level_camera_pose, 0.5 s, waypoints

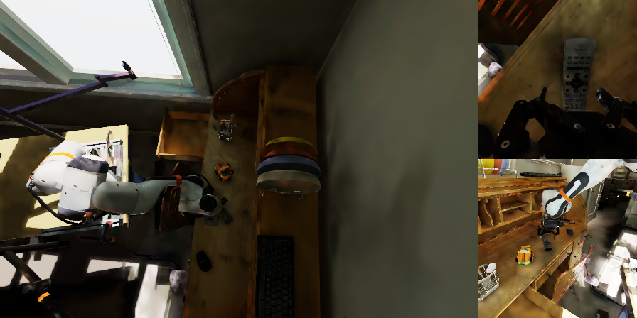R -128 1233 69, -1 100 -1, 77 2 64, 84. Camera 1270, 0 96 28, 100 0 0
R468808267499600499577502564084

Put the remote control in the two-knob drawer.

R471814267500600500577500564084
